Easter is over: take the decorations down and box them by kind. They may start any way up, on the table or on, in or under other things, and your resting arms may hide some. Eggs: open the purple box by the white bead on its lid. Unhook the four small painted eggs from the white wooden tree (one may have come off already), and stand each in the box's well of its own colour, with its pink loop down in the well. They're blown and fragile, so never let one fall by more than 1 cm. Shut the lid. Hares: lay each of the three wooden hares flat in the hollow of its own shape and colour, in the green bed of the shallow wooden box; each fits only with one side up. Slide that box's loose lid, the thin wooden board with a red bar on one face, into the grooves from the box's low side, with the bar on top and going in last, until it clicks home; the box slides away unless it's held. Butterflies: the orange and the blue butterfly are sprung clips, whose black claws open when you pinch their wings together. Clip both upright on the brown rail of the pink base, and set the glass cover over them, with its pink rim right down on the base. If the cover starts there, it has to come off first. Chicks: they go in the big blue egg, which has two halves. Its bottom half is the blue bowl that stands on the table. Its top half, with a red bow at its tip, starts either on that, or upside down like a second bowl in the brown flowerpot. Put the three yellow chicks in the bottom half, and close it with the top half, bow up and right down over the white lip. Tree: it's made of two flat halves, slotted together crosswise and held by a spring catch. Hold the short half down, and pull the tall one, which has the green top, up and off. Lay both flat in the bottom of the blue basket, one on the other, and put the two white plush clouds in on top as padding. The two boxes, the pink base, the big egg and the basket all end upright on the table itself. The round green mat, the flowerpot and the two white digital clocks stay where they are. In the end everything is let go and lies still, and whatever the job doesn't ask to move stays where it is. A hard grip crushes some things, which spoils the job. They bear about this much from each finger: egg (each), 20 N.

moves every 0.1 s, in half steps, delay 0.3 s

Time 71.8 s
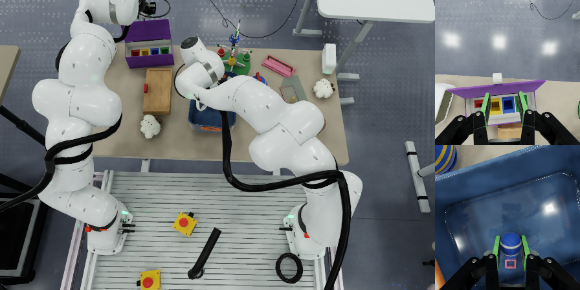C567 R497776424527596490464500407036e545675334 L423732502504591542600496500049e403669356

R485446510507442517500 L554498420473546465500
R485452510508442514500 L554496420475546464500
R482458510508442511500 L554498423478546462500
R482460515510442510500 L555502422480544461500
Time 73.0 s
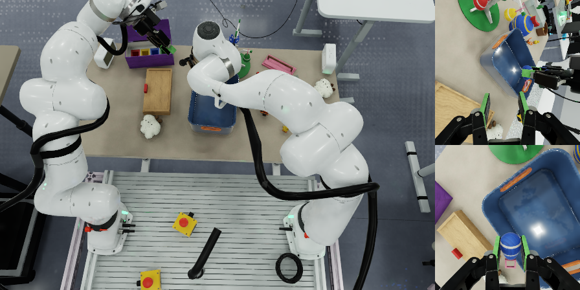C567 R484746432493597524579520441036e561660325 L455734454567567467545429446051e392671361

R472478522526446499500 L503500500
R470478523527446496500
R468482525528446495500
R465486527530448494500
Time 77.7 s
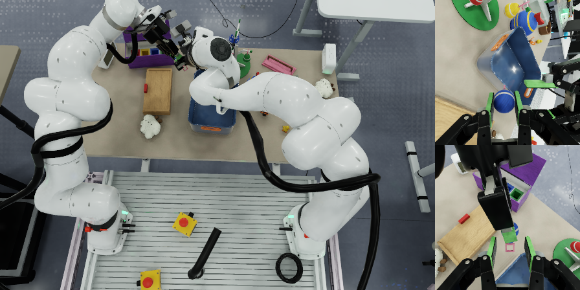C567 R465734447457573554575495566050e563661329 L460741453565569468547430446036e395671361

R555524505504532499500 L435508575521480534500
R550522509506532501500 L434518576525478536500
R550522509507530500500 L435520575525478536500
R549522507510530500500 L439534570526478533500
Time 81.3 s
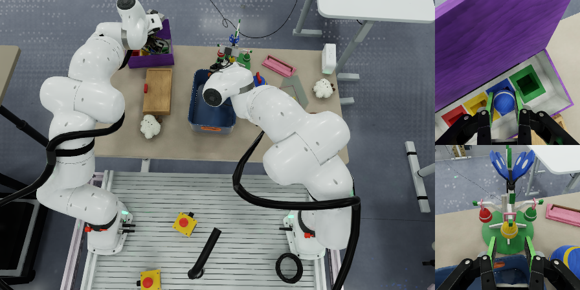C567 R515755457524551583596499472050e552663320 L427773490509597523592501460036e404675363

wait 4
R504510517498496501500 L502502499500500500508
R507520534498492504500 L500500500500500500508
R511526544498494504500 L499482496500500500506
R506522537 L499462491
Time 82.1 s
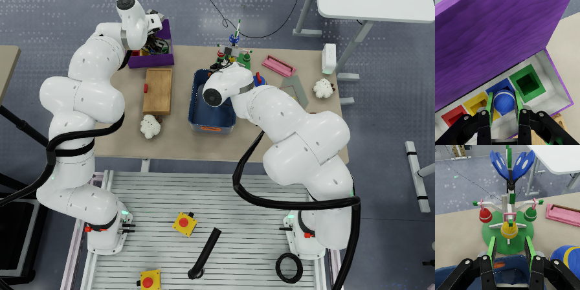C567 R515755457524551583596499473050e551664320 L427773490509597523591501460037e403675362

R500514524 L496450488
R501512519 L493452490
R504508512 L495476496
R501502504 L498490501
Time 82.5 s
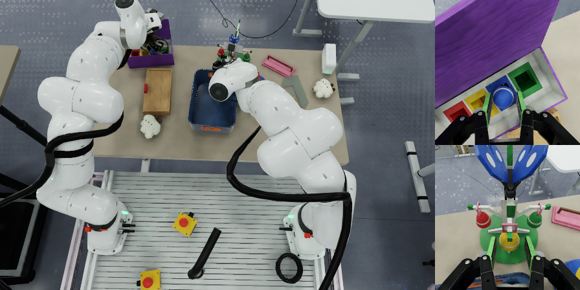C567 R517760465521552583597500476050e549667325 L427769488509597523591501459044e403673361

L500498503
L499496506
L499494506
L500496503
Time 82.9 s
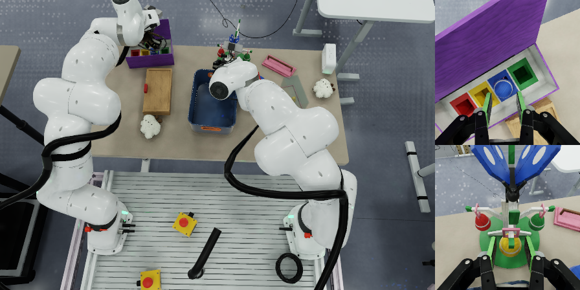C567 R517761467520552583597500476050e548669327 L426765487509597523591501459044e402671359

hold
hold
hold
hold
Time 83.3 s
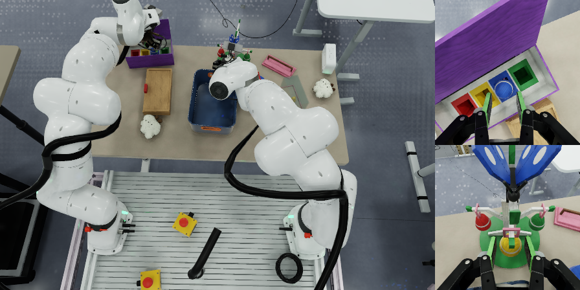C567 R517761467520552583597500476050e548669327 L426765487509597523591501460044e402671359

hold
R500500500500500500485
R500500500500500500485
R500500500500500500488
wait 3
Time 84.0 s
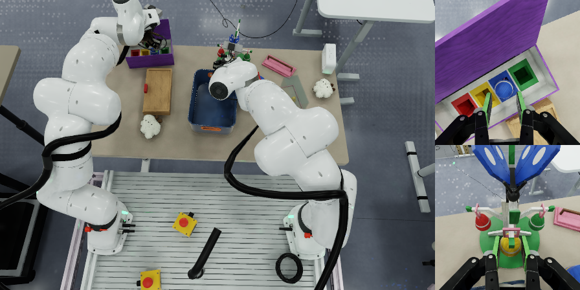C567 R517761466521552583597500476036e548669327 L426765487509597523591501460044e402671359

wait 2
R500496500 L500476490503496490506
R500490500 L499452481505494482506
R496488491 L501430453510492466505
R495490479 L507430434512490458500
R491496460 L514444422514490454500
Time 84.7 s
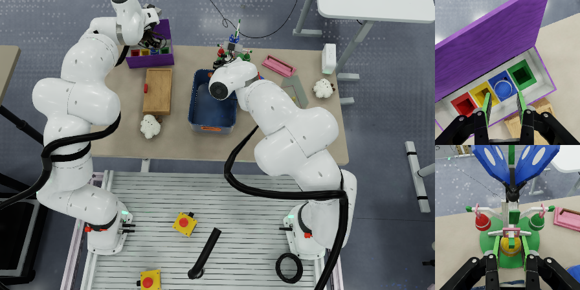C567 R517761467521552583597501476036e548669326 L426762487512596524592498462048e401669356

R490496448 L518454424514490454500
R477468453495500518500 L519464430511492453500
R468444461492502537500 L517470430509492454500
R453428467485502552500 L518470431507494454500
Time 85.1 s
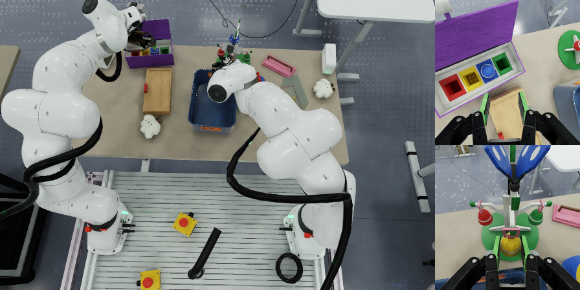C567 R516760461520552583597500476036e550666323 L428747474538586533591473468051e394657340

R442438460480504555500 L518470429508494453500
R434448461476504553500 L520470420508494448500
R440454467476506549500 L522468413507494444500
R446464472477506543500 L525470404503498442500
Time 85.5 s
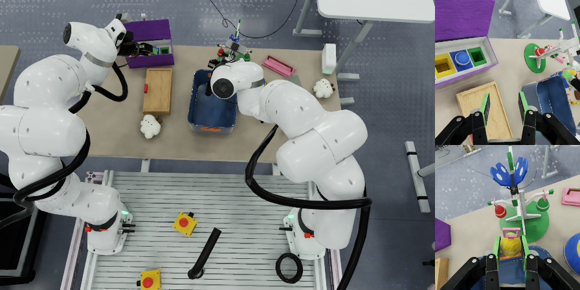C567 R507748453505562578592528472036e561658319 L432740460562567540578445471051e390651326

R449468472477506541500 L525470404503498442500
R453472475478506538500 L528472407503500444500
R455472478476506536500 L530476410502502450500
R451472476475506534500 L533482435501502463500
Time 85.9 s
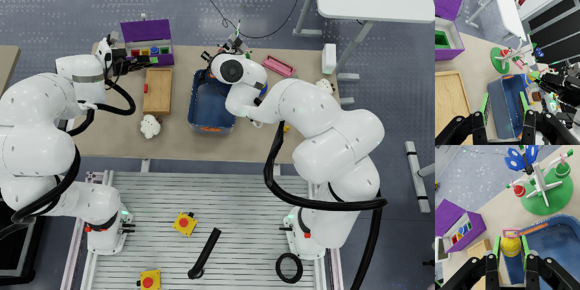C567 R494739446485572568575553460036e568655318 L438733441583536544550418472051e387649313

R447472474473506534500 L532488458500502473500
R442470473468508535500 L520494483501500487500
R438468470465510537500
R424468468459510539500 L493500505
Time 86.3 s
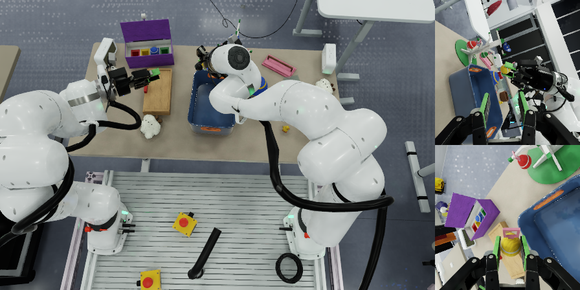C567 R484734441469577556556562445036e570654317 L445729425591507542520406471051e385648307

R418474467456512541500
R412482469455510537500
R412490469455510534500
R429508479461508525500
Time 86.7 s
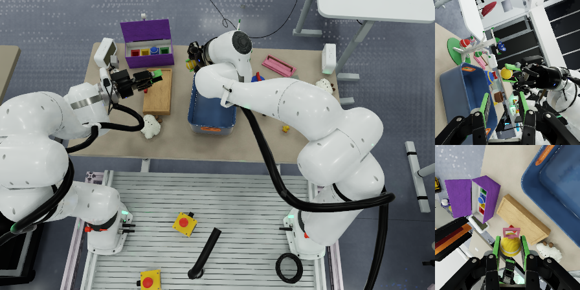C567 R471729434451579537532556423036e569655318 L446728424591503542517406471051e385648307

R449520490471506518500
R477514499487504509500
R490496500
R500488500
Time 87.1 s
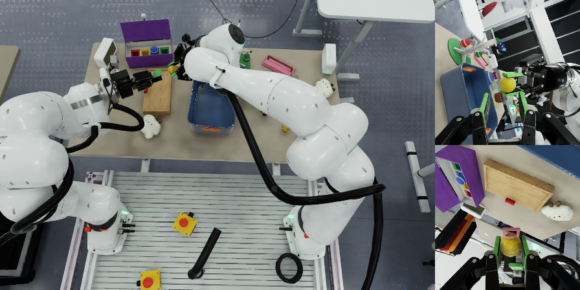C567 R455730428437575517516534407036e564658323 L446728424591503542517406471051e385648307

R500494497
R500496497
R502496499
R501498502
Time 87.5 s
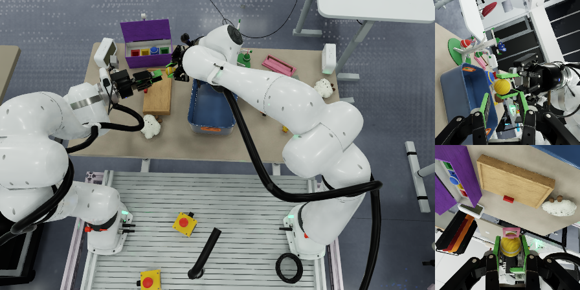C567 R453731428435574516514532406036e562660325 L446728424591503542517406471051e385648307

R500500500
hold
hold
hold
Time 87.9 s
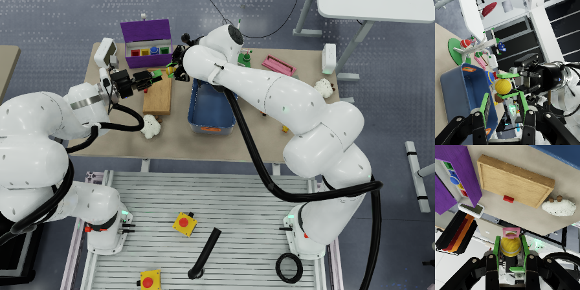C567 R453730428435574516514532406036e562660324 L446728424591503542517406471051e385648307

hold
L517502510502504496500
L532502521503506493500
L540506526501506494500
L534504520
L524496510
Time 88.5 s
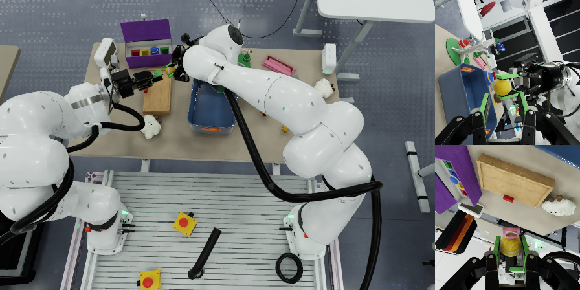C567 R453730428434574515514532406036e562660324 L448728425591502541515406470051e386648308

L520498511
L510500508
L503504505
hold
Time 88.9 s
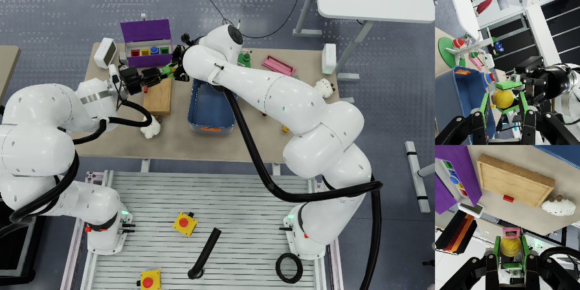C567 R453730428434574516514532406036e562660324 L454728428592500539513406469051e387649314

hold
hold
L501500502500500500485
L501500502500500500485
L501500502500500500488
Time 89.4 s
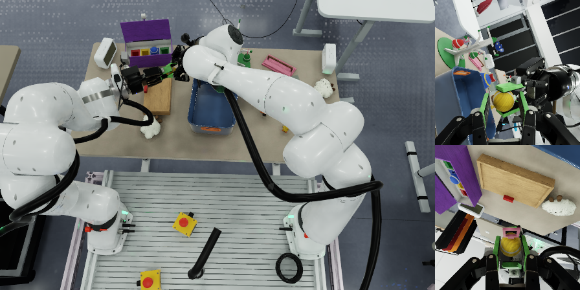C567 R453730428435574516514532406036e562660324 L455728429592500539513406470051e388649315

hold
hold
hold
hold
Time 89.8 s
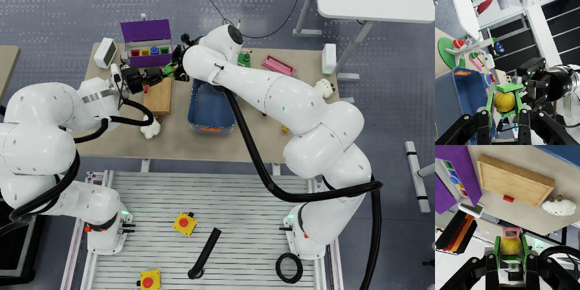C567 R453730428435574516514532406036e562660324 L455728429592500540513406470036e388649315

hold
R500500500500498500515
R500500500500498500515
R500500500500500500512
hold
R517480496
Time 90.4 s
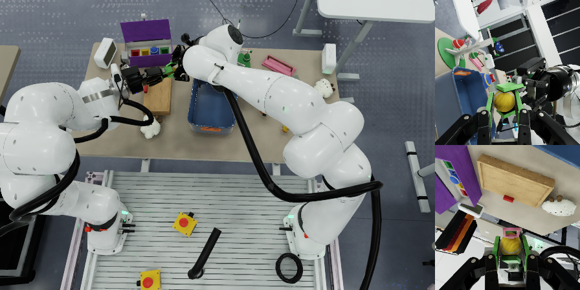C567 R453730428435574515514532406043e562660324 L456728429592500539513406470036e388649315

R533462491
R547448487 L479504515504500512500
R548450485 L459508529507500524500
R554448489 L444508556510502539500
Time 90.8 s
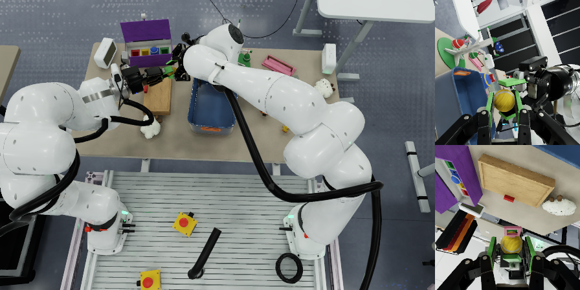C567 R454728428434574516514532406050e564659324 L456728429592500539513406470036e388649315

R562438488 L445512571512504548500
R581432494 L447516584512506555500
R592436502 L451522583511510558500
R599456519497500500500 L453522579511512558500
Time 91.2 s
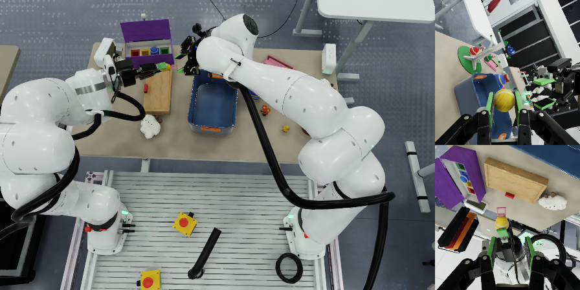C567 R464716427434574516514532406050e571654318 L447730437590517540533413463036e387649316

R601470529496498501500 L455520578510514556500
R602494541493500500500 L454524577507518556500
R598502546491500504500 L455524578506520557500
R590520552491500504500 L456526580505522555500
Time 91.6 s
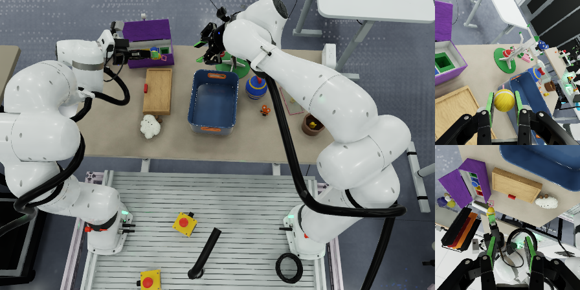C567 R484704429434574515513531406050e581651313 L436735454579549537561438451036e389651325

R586532557491500504500 L456528577502524555500
R580544558488500504500 L454538577499526554500
R576546559488500504500 L453544579498528553500
R573552561488502504500 L461556569496526547500
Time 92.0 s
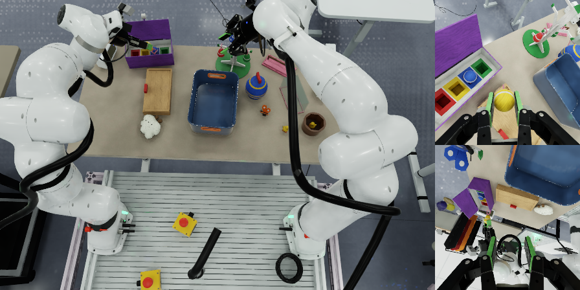C567 R505707439434574511512525404050e583652317 L426740470558576529572469437036e391656338

R567556560489502505500 L467564560493524542500
R562564557489500505500 L478558535495518531500
R561568560488500504500 L489548520496512522500
R556572559488502504500 L494522502500506510500
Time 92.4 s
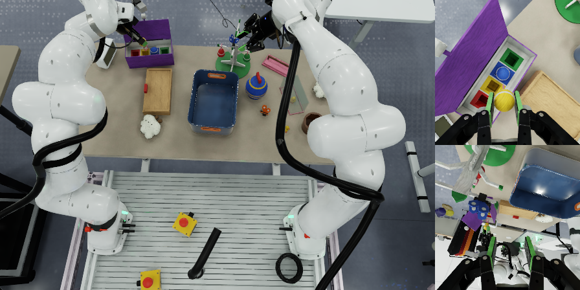C567 R522718452432573506509517402050e580657329 L417752485532593519564494423036e394666355

R553572558488502504500
R548578554489500505500 L496492501
R541582554491500504500e522570577
R526588548491500504500
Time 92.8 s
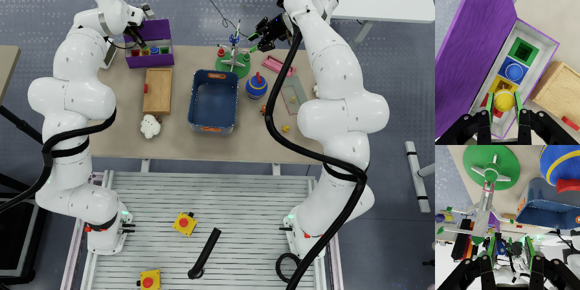C567 R535734464431572501507508401050e580666345 L416761488521597515558500418036e397673362

R515588543491502501500
R497570527494500502500
R482552515497500502500
R488520504
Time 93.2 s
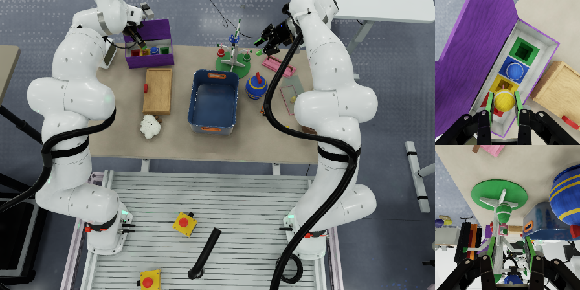C567 R544753474429571496506500400050e582680359 L415760488521597515558500418036e397673362

R497502502
R500492503
R500496500
hold
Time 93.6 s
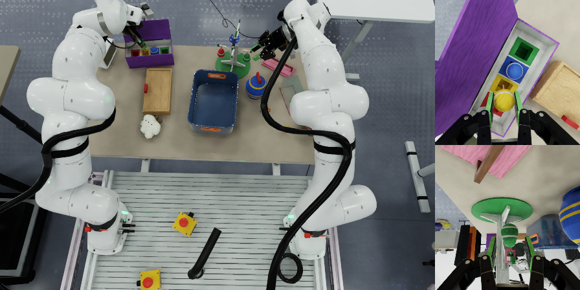C567 R542763476429570494506498400050e582687364 L415760488521597515558500418036e397673362

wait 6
L501514502497500500500
L501526502493502497500
L500534503493502497500
L501530504
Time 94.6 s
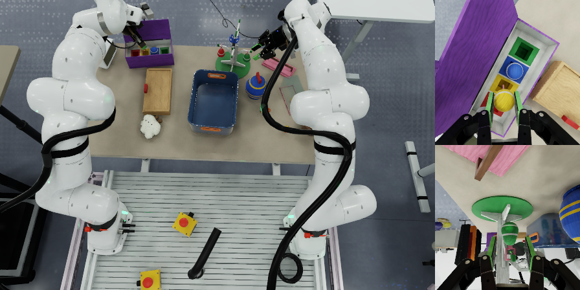C567 R542762476429570494506498400050e582687364 L415760488521597515558500418036e397673362

L503528500
L504530502
L500532503
L501530502
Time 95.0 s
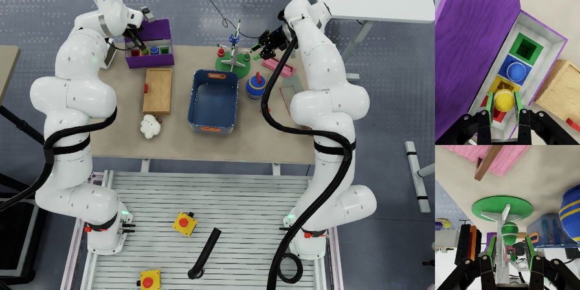C567 R542762476429570494506498400050e582687364 L415767488522597511557497418036e397676365

L501516502
L500506500
L500504500
L500504500
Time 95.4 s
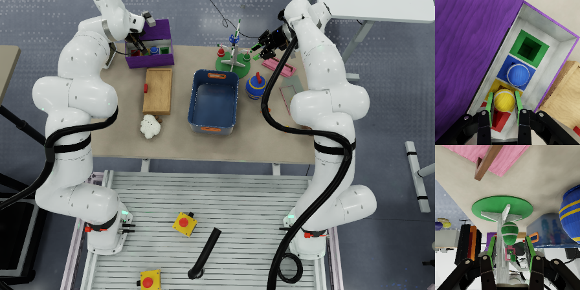C567 R542762476429570494506498400050e582687364 L415772488522597512557497418036e397677366

L500504500
L500504500
L500504500
L500504500
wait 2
R486512500503500500500 L500502500498500501508
R470524499504500502500 L500500500498500501508
R464532498 L494480499500500500506
R500500500 L500500500
R500500500 L500500500
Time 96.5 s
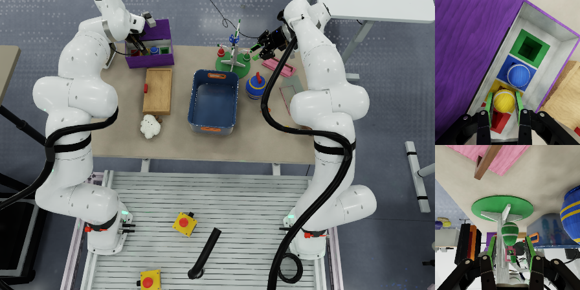C567 R540763476428570495506499400050e582687364 L415773488522597511557496418041e397677366

L504506499
R488514496 L500496503
R497506502 L501496502
R504498502
